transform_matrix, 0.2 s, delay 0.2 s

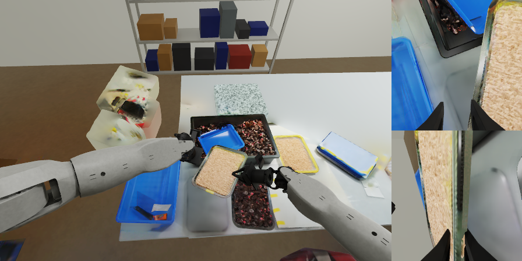R 572 -106 149, 39 72 -57, -29 -49 -82, 14. L 628 81 200, 36 -14 -92, -33 -94 2, 28. Base. Camera 158 61 915, 66 1 -75, 0 -100 -1
right matrix: 0.875 -0.289 0.388 0.572 -0.483 -0.492 0.724 -0.106 -0.018 -0.821 -0.571 0.149; gripper: 0.014
left matrix: 0.874 -0.332 0.355 0.628 -0.300 -0.943 -0.144 0.081 0.383 0.019 -0.924 0.200; gripper: 0.028
base: 0.000 0.000 0.000

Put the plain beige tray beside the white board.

right matrix: 0.820 -0.328 0.470 0.564 -0.573 -0.459 0.679 -0.153 -0.007 -0.825 -0.565 0.153; gripper: 0.000
left matrix: 0.883 -0.314 0.348 0.627 -0.281 -0.949 -0.145 0.070 0.376 0.031 -0.926 0.204; gripper: 0.030
base: 0.000 0.000 -0.001
